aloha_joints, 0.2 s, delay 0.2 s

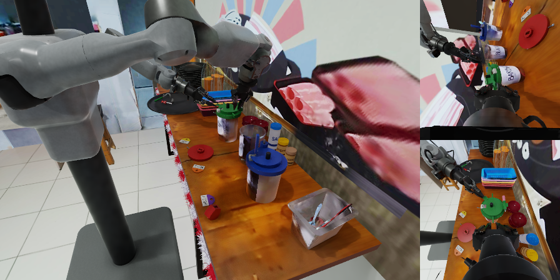R joints 43 72 -90 54 65 -23 -62, 635 31 212, 2 49 -87, 100 -3 0, 19. L joints -23 -21 83 -104 13 2 -7, 588 186 178, 74 -58 -35, -27 22 -94, 19. Camera 266 -771 590, 25 81 -53, 96 -29 -1
[-0.408, -0.359, 1.447, -1.813, 0.234, 0.026, -0.121, 0.21, 0.745, 1.265, -1.565, 0.941, 1.129, -0.402, -1.080, 0.21]

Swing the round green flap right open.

[-0.494, -0.381, 1.402, -1.697, 0.042, -0.249, 0.077, 0.20, 0.745, 1.265, -1.565, 0.941, 1.129, -0.402, -1.080, 0.23]
